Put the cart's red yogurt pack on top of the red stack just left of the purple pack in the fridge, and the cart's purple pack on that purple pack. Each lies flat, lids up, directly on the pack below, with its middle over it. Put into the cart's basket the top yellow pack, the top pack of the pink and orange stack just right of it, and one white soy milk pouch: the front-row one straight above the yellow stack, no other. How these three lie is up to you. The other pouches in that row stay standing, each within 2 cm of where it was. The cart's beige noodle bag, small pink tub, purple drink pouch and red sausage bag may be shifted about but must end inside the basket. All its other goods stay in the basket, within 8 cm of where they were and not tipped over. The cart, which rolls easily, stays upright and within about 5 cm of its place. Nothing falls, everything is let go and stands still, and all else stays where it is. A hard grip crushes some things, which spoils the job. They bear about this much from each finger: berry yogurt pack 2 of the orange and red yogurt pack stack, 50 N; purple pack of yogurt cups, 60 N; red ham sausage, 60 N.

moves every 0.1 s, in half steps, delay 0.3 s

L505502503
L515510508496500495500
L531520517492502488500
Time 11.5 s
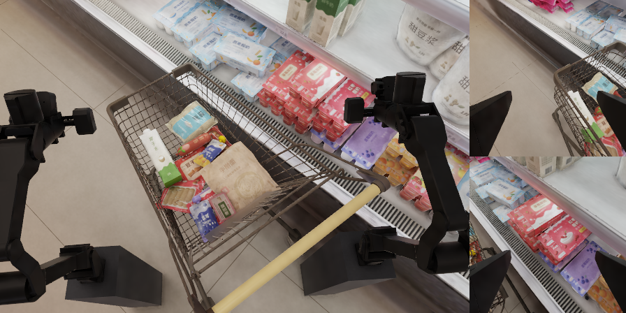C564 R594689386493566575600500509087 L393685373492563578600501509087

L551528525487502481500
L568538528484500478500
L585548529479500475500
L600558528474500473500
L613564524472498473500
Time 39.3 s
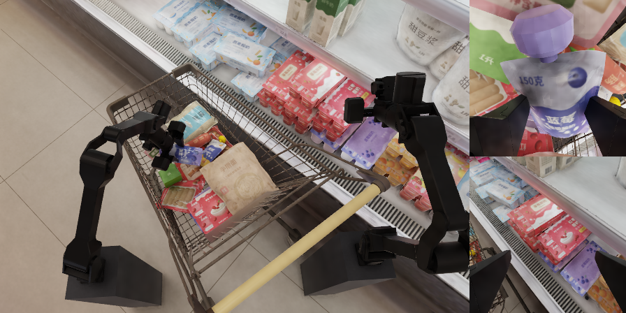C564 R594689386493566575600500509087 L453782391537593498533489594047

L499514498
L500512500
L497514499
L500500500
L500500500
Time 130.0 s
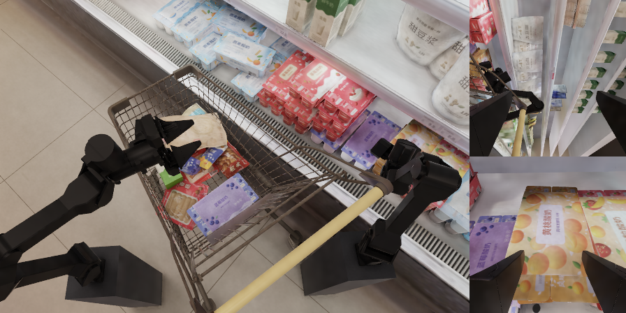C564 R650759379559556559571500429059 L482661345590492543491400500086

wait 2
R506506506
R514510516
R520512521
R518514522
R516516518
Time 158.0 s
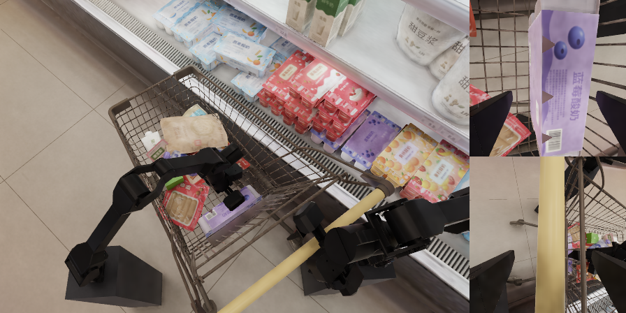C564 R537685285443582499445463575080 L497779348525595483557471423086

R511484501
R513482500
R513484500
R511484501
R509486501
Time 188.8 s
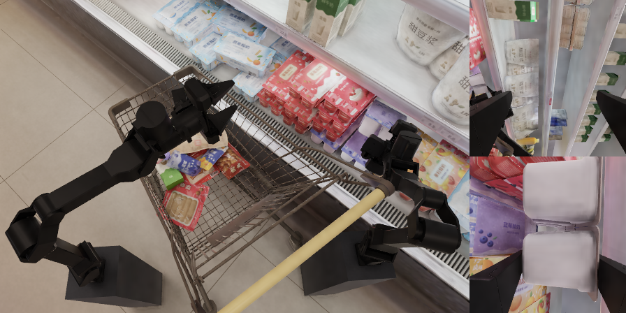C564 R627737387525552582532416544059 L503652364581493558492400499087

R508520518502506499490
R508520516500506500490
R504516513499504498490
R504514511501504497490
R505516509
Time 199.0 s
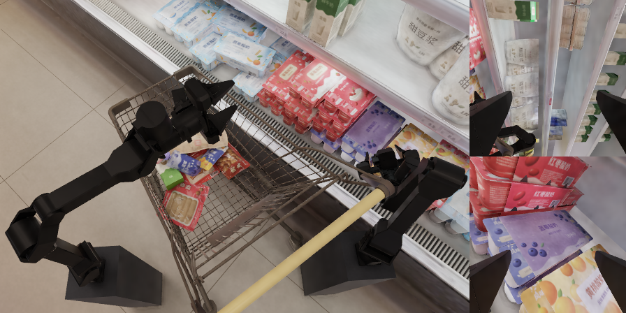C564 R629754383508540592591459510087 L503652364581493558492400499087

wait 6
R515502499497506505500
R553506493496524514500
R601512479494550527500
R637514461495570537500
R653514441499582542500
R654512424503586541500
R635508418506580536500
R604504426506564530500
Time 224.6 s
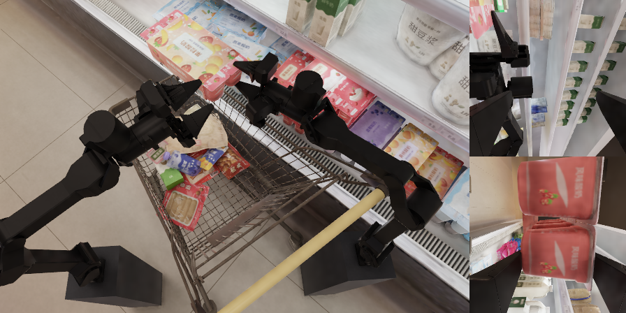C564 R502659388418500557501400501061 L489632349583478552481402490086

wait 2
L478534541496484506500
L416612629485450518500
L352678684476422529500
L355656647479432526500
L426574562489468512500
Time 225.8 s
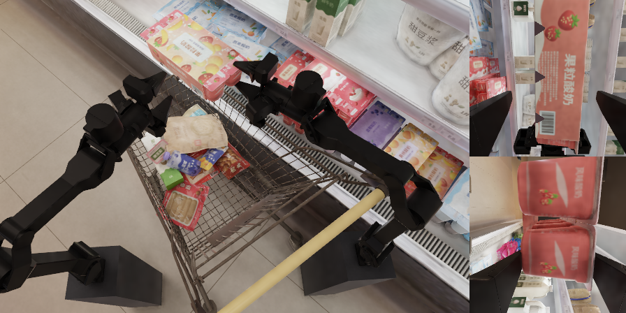C564 R502659388418500557501400501061 L464661378554500584500400500086

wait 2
L505498509
L509496520
L511494528501502502500
L513494527
L513494525
L512496523
L509496520500502500500
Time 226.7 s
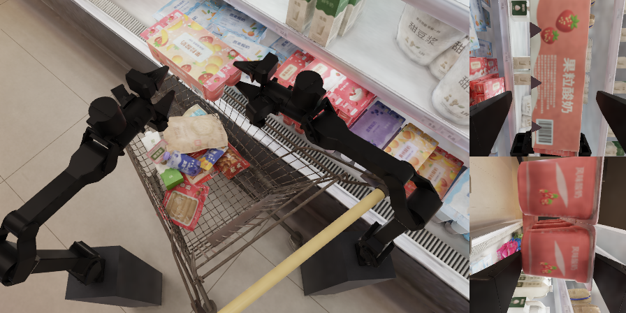C564 R502659388418500557501400501061 L465660382555500584500400500086

L504500513
L506500511
L509500514
L511500513
L510500511
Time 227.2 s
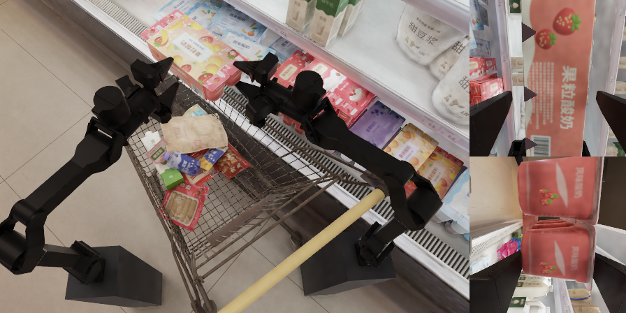C564 R502659388418500557501400501061 L468659387556500583501400500086

L508500512
L506500513
L506500511
L507502508
L506500506
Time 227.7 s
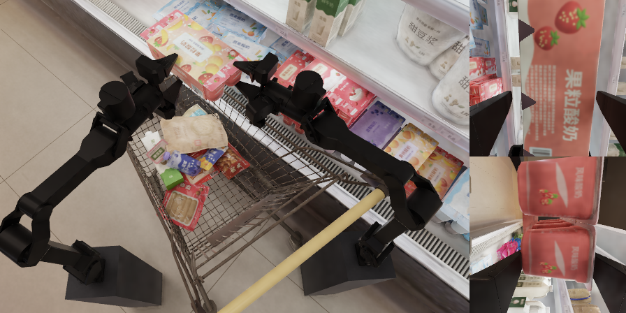C564 R502659388418500557501400501061 L470659390556500583501400500086

L505500509
L506498506
L505502509
L505502509
L507500508
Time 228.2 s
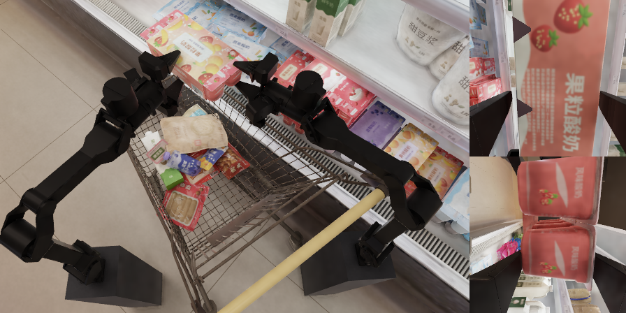C564 R502659388418500557501400501061 L471659392556500583501400500086

L506502506
L504502507
L505500509
L504500505
L501502502500500500460
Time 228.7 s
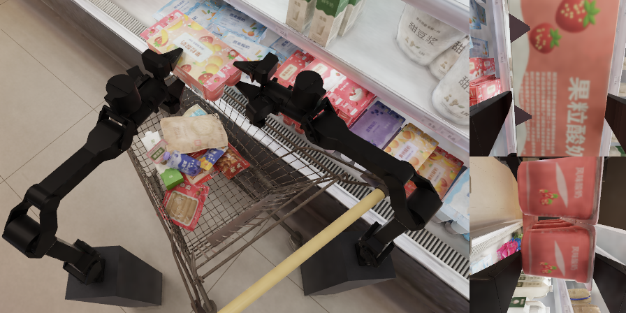C564 R502659388418500557501400501061 L472659394556500583501400500086

L500502500500500500460
L500502500500500500460
R501500502500500500460 L500502500500500500460
R500500500500500500460 L500502500500500500460
R500500500500500500460 L500502500500500500460
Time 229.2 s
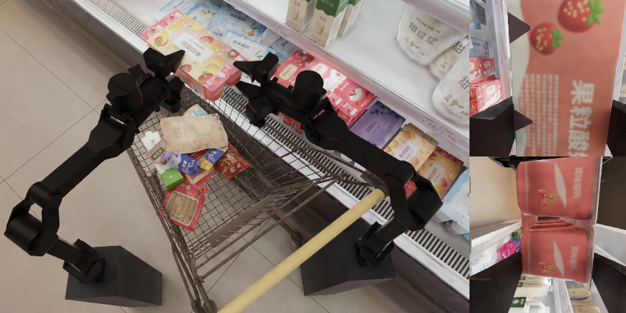C564 R502659388418499557501400501059 L473659395556500583501400500058

hold
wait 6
R498508501497500499528
R498518501497500497528
R507516496497500497527
R515516489497500497505
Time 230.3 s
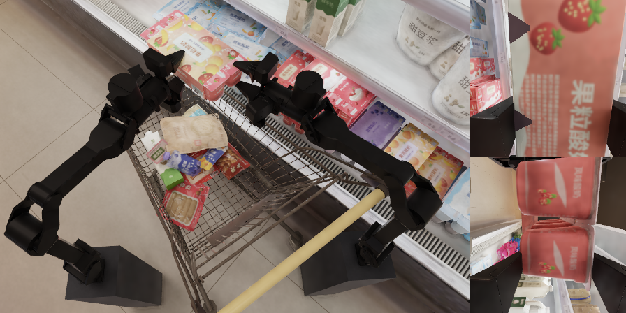C564 R502659388418499557501400501059 L473660395556500583501400500058

R519514487 L499490498
R517516488 L498492501
R516516492 L498494501
R513518494 L498496501
R507524496496500495500 L501494497
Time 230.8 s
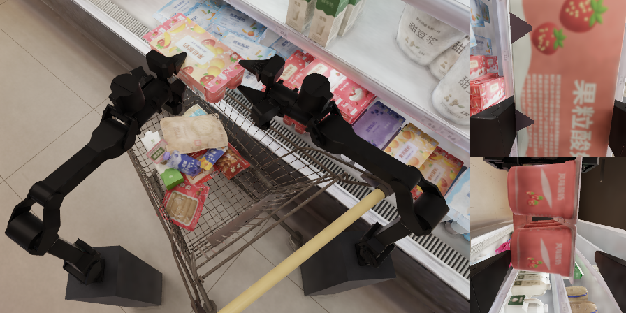C564 R506657385418498557503400500086 L474662395557503582502400502058

R505524496494500496500 L501494497
R508522497494500496500 L499494498
R508522497
R506522498
R504524499
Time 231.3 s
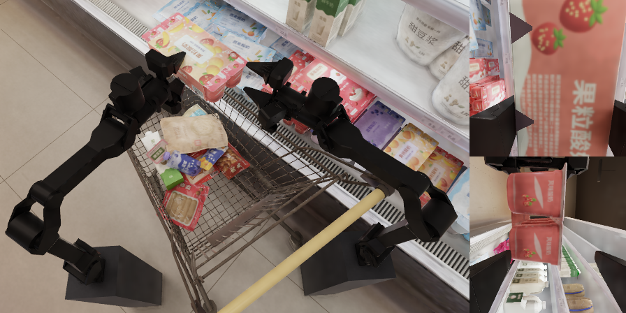C564 R509657383418497557503400499086 L473662395556503583502400502058

R505520496
R504522499
R504520499
R504522499
R504522499
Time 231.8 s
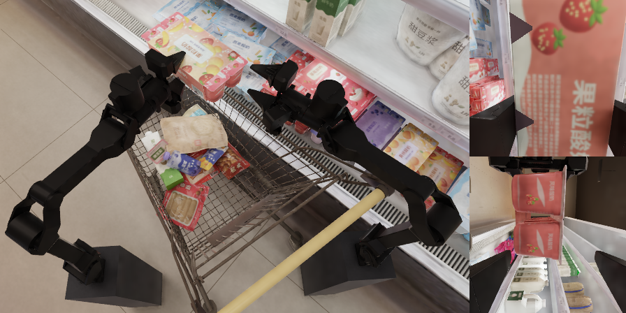C564 R512657381418497557503400499086 L473662395556503583502400502058

R504522499
R504522499
R503520497
R504522499
R503522501
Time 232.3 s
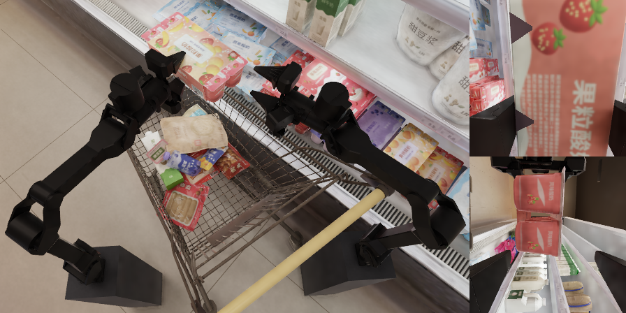C564 R514657380418497557503400499086 L473662395556503583502400502058

R499522503
R497520503
R499520503
R497522503
R497520503
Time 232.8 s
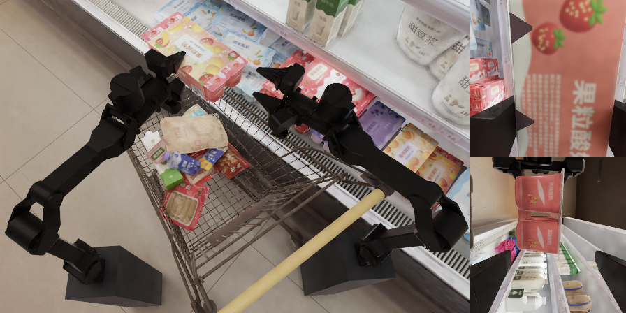C564 R515657379418497557503400499086 L473662395556503583502400502058

R497514503
R499508503
R498506501
R500504500
hold
hold
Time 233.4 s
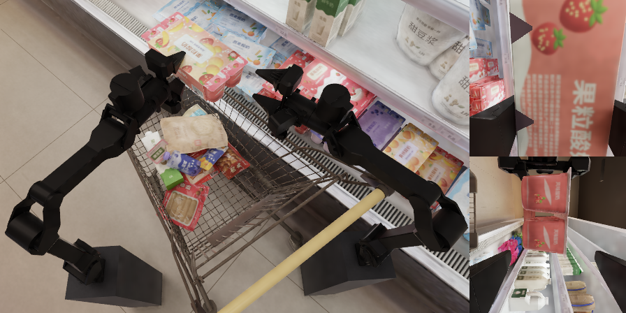C564 R515659379418499557502400501086 L473662395556503583502400502058

hold
L502510499499500504490
L506538498494502519490
L511576494489504535490
L510612486482506552490
L508636474479512564490
L502648461475518571490
L491648448476522573490
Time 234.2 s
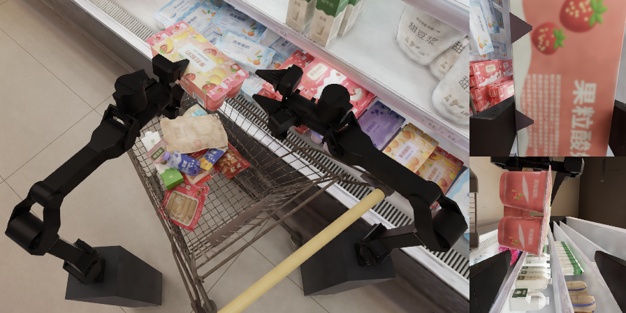C564 R515659379418499557502400501086 L474671394556516581518402507058

L482640439475526571490
L477622432475530565490
L475600437478528554490
L476574447482524542490
L482544466487516525490
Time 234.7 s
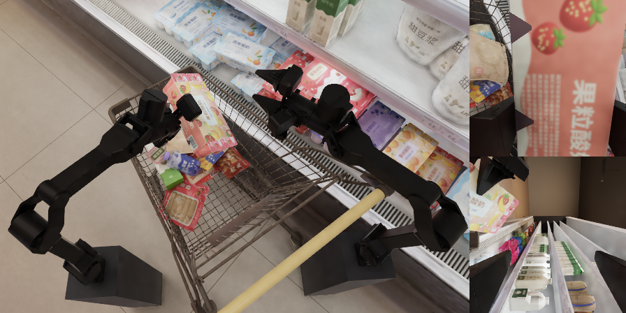C564 R515659379418499557502400501086 L472704381547563562572432515058

L491520486495506510490
L497508499
L500506500
L499506498
L499506498
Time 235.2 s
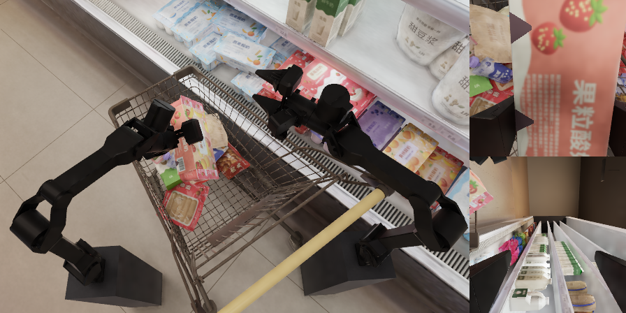C564 R515659379418499557502400501086 L467716371538579548588452508058

L499506498
hold
hold
hold
hold
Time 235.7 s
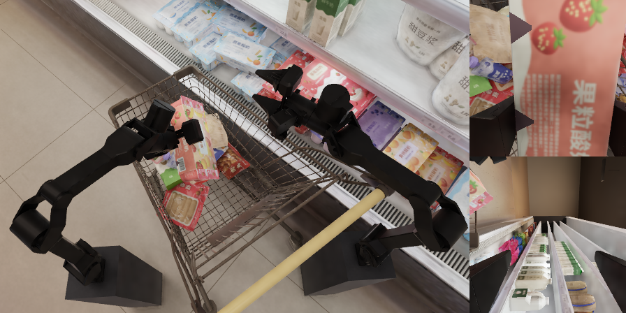C564 R515659379418499557502400501086 L468716371538579548588452508058

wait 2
L506508500499504503490
L523530501497514511490
L550558498496530518490
L571590491494546527490
L585616483494558532490
L590636472492566532490
L587654459490570533490
L581662446490572533490
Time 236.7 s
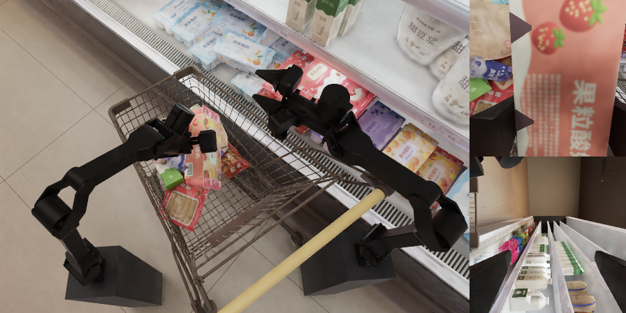C564 R515659379418499557502400501086 L478730371536586537593465489058

L567660436490572528490
L551650432489566525490
L536630436489556518490
L523600448492542513490
L510560467496526508490
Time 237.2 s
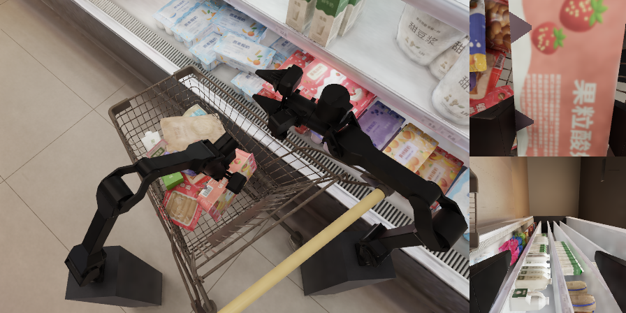C564 R515659379418499557502400501086 L497769358526596508576484437058

L504522486499512503490
L499502496
hold
hold
hold
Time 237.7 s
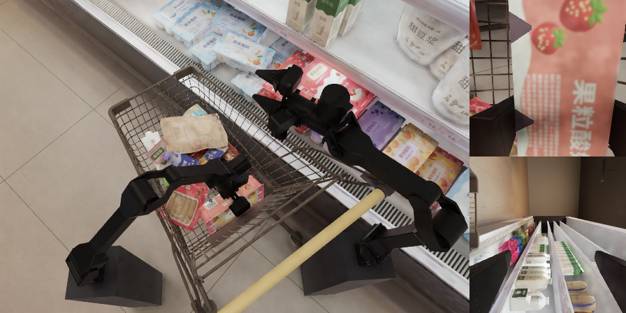C564 R515659379418499557502400501086 L501786349519598497558486420058

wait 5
L500504500
L501508502
L500510500
L502510499
L502510499
L500510500
L500510500
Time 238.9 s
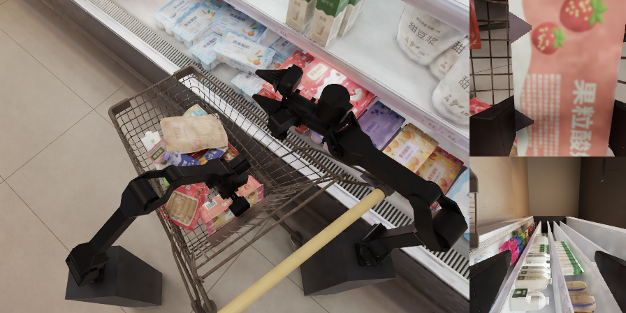C564 R515659379418499557502400501086 L500787349519598497558486420058

L500510500
L500510500
L500510500
L500510500
L502510499
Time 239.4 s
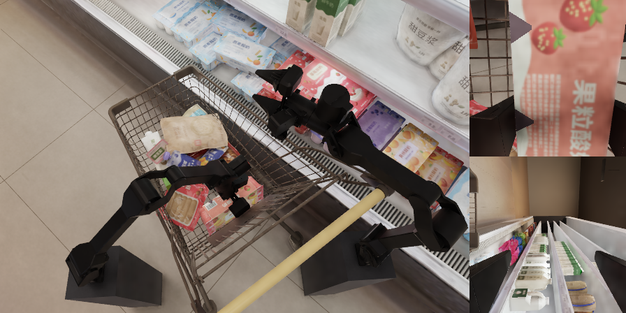C564 R515659379418499557502400501086 L500790349519598497558486420058

L502510499
L502510499
L500510500
L500510500
L500510500
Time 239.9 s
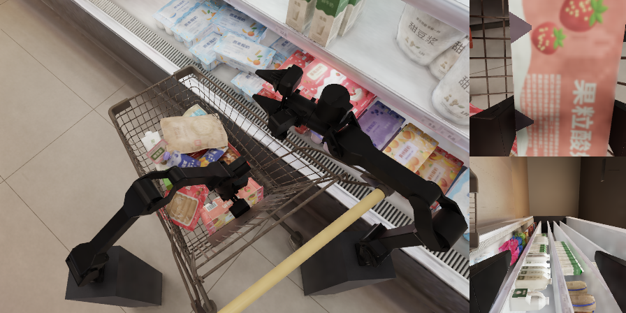C564 R515659379418499557502400501086 L501792349519598497558486420058

L500512500
L497514499
L497518499
L497518497
L500500500
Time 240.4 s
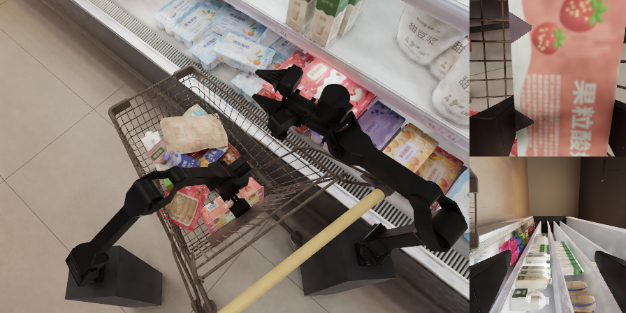C564 R515659379418499557502400501086 L501792349520598497558486420058

L500500500
L498508501
L498506501
L497506497500500500525
L497506497500500500525
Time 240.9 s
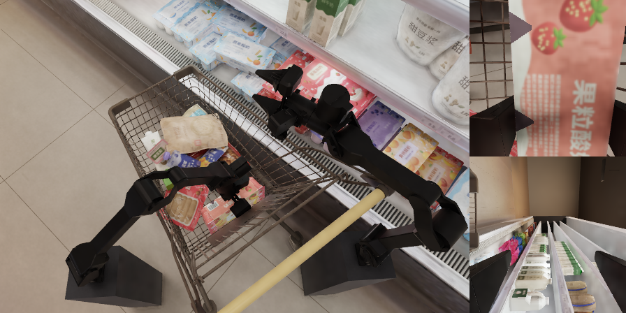C564 R515659379418499557502400501086 L502792350521598497558486420058

L497508497500500500522
L496506499
L496504501
L494504502
L494502502
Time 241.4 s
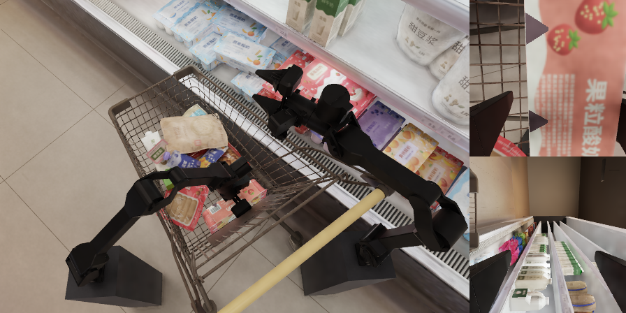C564 R515659379418499557502400501086 L503793349522597497557484419083

L496504501
L498504501
L492472501
L484442503
L482424504
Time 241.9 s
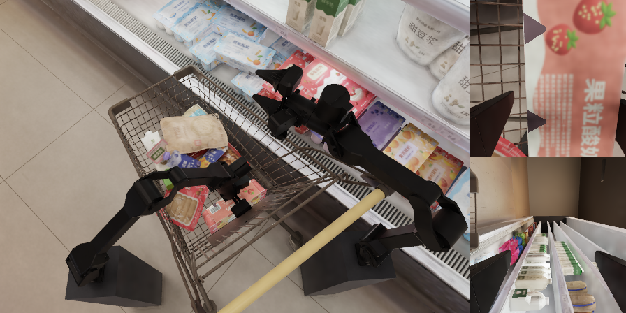C564 R515659379418499557502400501086 L503792349523597497557484419082

L485420499
L493452498
L499484498
hold
L503502495
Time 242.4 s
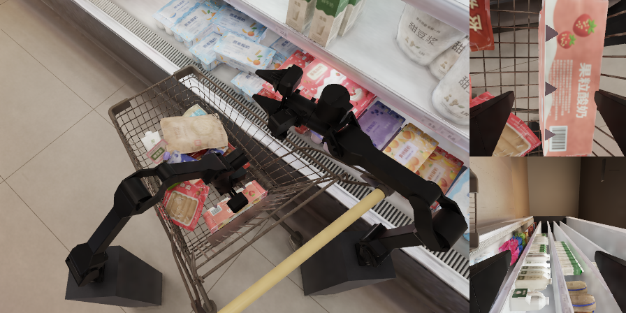C564 R515659379418499557502400501086 L499779350521598498558485420082

L503498497
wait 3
R505506509498502501500
R523530530489510499500
R551562559478522497500
R580594583467532496500
R615622599454544496500
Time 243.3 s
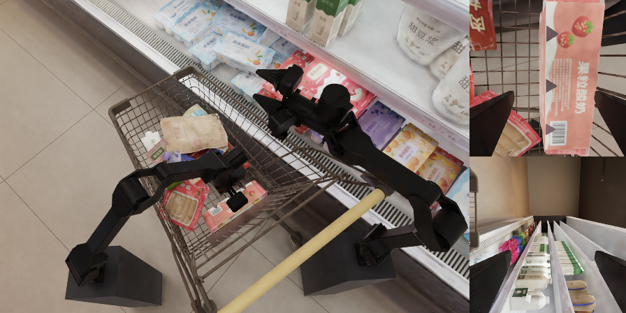C564 R516660380418500558502400502086 L499778350521598498558485420082

R650644602448554500500
R686664592442564504500
R717680570437574508500
R738688533434580511500
R750690491435588515500
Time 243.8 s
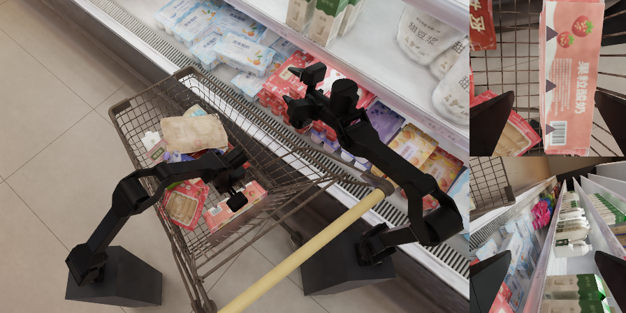C564 R544688402444525579507407535086 L499778350521598498558485420082

R750688447437592521500
R737680403440596524500
R715668361443598525500
R680650331447598524500
R642632312451596525500
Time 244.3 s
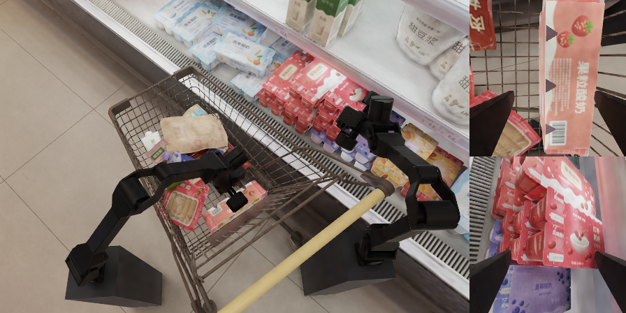C564 R605734401499567574555438556086 L499778350521598498558485420082

R599612303457590523500
R563590309463582521500
R531572326466574520500
R509556350470564518500
R494540380477550514500
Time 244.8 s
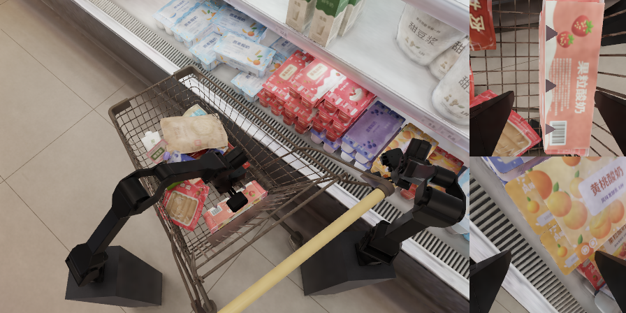C564 R642767357526593526595470511086 L499778350521598498558485420082

R489524415484536509500
R490514451489522506500
R496506480497510503500
R500502494
hold
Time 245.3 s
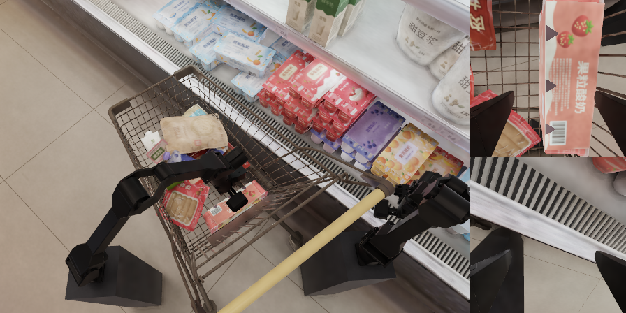C564 R643777326520598495594479473086 L499778350521598498558485420082

hold
hold
hold
R500502500
R502504506501498497500
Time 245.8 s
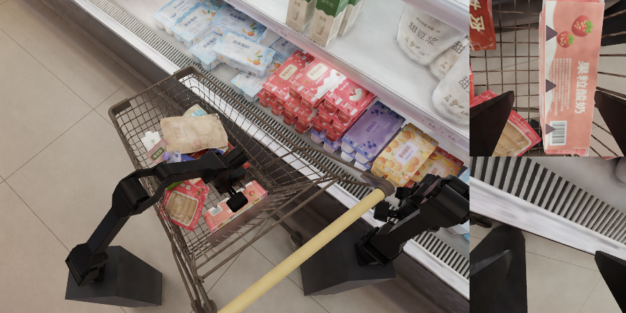C564 R643778324519598494593480470086 L499778350521598498558485420082

R506508513504496494500
R510510518506496492500
R512514523508496491500
R513516527511492488500
R516516530512492485500
R516516535514492485500
R514514537514492485500
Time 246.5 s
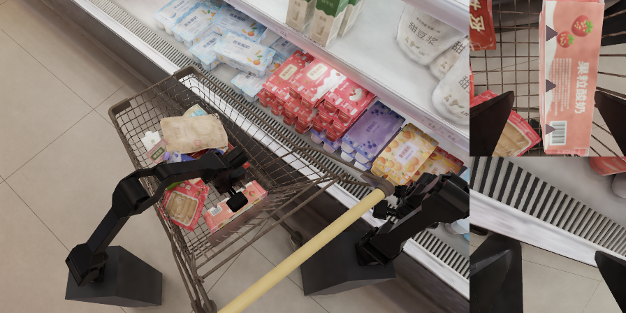C564 R645781328525597500593476472086 L499778350521598498558485420082

R513512538516490484500
R511508539517490482500
R509506539519490481500
R507502540519488481500
R504498539518488484500
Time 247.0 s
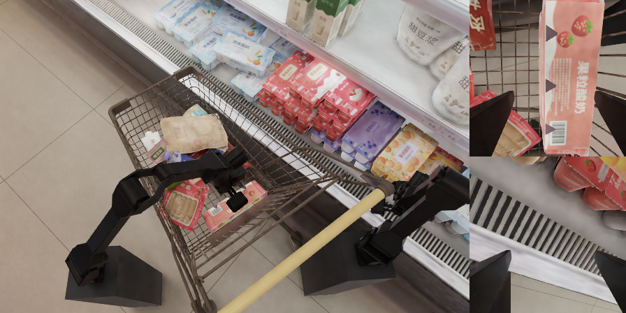C564 R649784337537592514591467476086 L499778350521598498558485420082

R501494535518490484500
R501490534518492484500
R497488530518490484500
R499486528518490486500
R496484525516492486500
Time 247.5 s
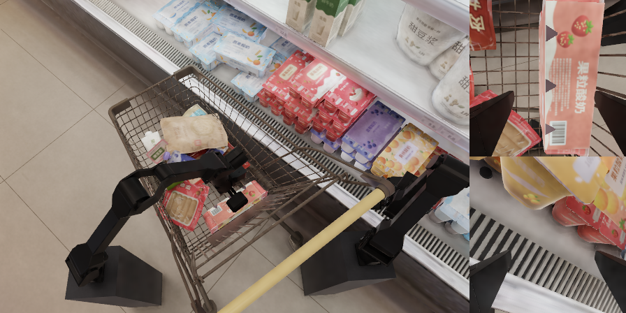C564 R650784347548581533588457478086 L499778350521598498558485420082

R494482521515494489500
R493484517513494489500
R496484514511494490500
R496486512510496492500
R496490508507498496500
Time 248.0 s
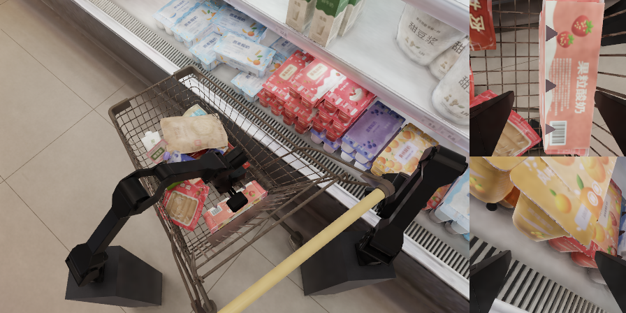C564 R649780354554569548584450477086 L499778350521598498558485420082

R497496503
hold
hold
hold
hold
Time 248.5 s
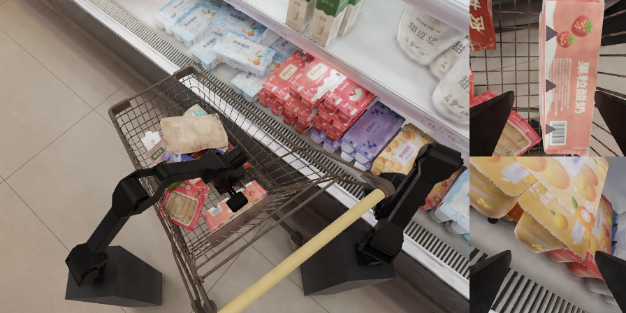C564 R648778356556563554582448476086 L499778350521598498558485420082

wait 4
R506508506502498499500
R516514511
R520518515
R518518517
R516518516501498497500
R518516515
R520516515
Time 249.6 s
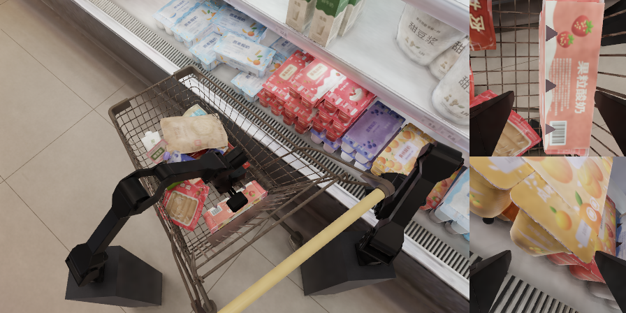C564 R651781358556563554582448476086 L499778350521598498558485420082

R520518515
R517520513501498497500
R518516515
R511486509503498497500
R504460505506500494500
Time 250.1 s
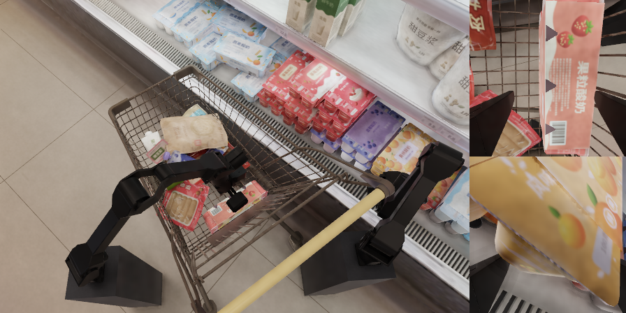C564 R655786361556562554581447476086 L499778350521598498558485420082

R500450500508500493500
R506444506511500490500
R509442508509500489500
R508442510508498487500
R507442515506494481500
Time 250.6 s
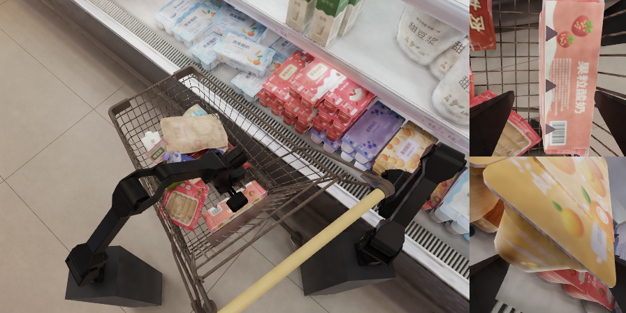C564 R657780363558558557580445475086 L499778350521598498558485420082

R509444514503494478500
R508444516496490474500
R506446519490486470500
R504456520482484470500
R504464520476484472500
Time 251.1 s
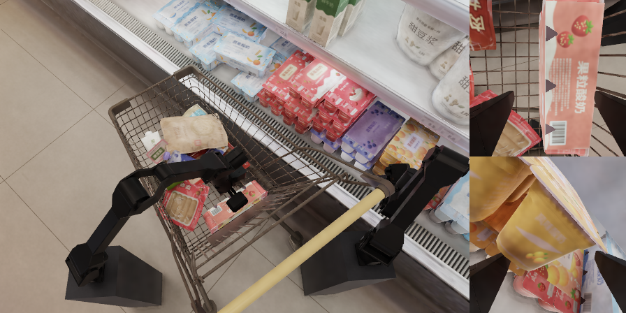C564 R659767366563547562572435476086 L499778350521598498558485420082

R502470520475484477500
R500476519472484478500
R498478520472484478500
R494482521472484478500
R493484523474482477500
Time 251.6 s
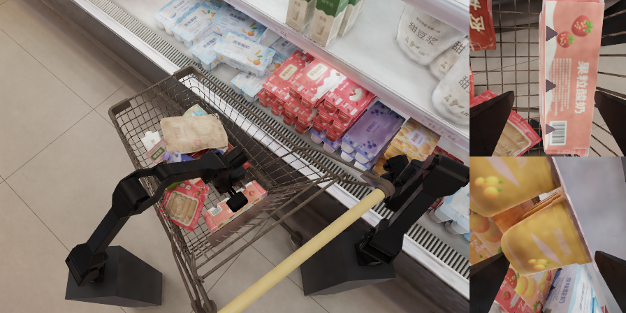C564 R659758370564544563557418500086 L499778350521598498558485420082

R491484524474482477500
R492486521479478480500
R494486519484472484500
R496492512493466492500
R496494508498462494500
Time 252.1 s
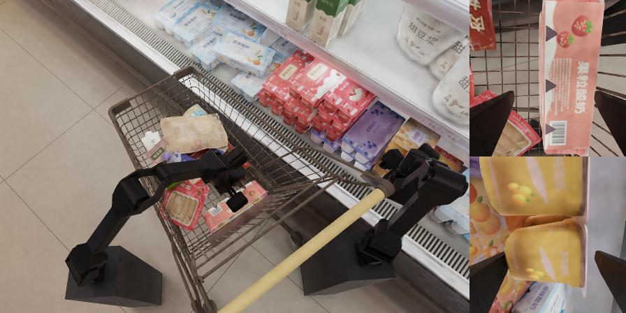C564 R657754375562548562539413529086 L499778350521598498558485420082

R497496503501476497460
R499494503502490499460
R501494502502500499460
R503494503502500499460
R503496503502500499460
